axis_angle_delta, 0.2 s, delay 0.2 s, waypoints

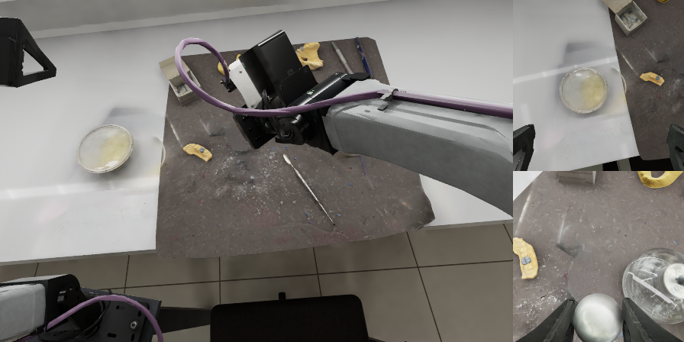R 371 88 103, 44 48 -76, 74 -68 0, 31. L 274 354 308, 46 0 -89, 0 -100 0, 90. Camera 53 -2 566, 41 12 -90, 15 -99 -7

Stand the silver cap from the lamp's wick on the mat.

right position: -1.2 0.7 -1.5; rotation: 0.68 -0.72 -0.14 3.5; gripper: 2.5
left position: 0.0 0.0 0.0
